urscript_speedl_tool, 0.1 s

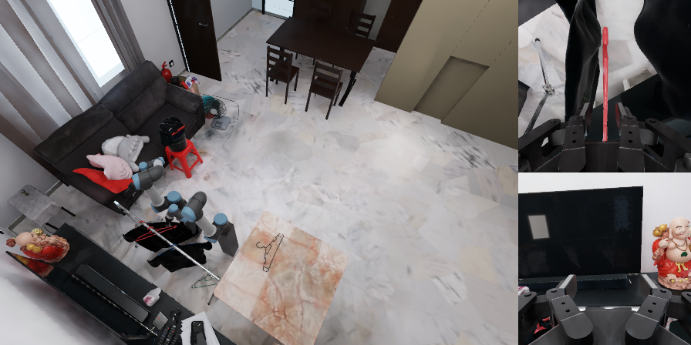R -1186 2132 1088, -48 6 -88, -88 5 48, 72. L -861 2308 860, -43 89 -17, 35 0 -94, 30. Camera 3115, 0 85 52, 100 0 0

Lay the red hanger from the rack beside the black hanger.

speedl(in_tool([0.000, 0.000, 0.000, 0.00, 0.00, 0.00]), a=5) # right
rq_move(38) # right
speedl(in_tool([-0.006, -0.003, 0.119, 0.00, 0.00, 0.00]), a=5) # left
rq_move(164) # left
